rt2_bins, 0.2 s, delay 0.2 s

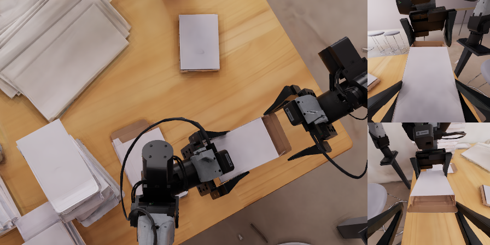R 289 -157 119, 6 87 -48, 99 -9 -5, 98. L 308 -58 87, -10 -95 -28, -99 12 -6, 86. Camera 206 120 1264, 17 -11 -98, -52 -86 0

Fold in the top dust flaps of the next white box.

0 127 128 128 128 128 129 0 128 128 129 128 129 129 40
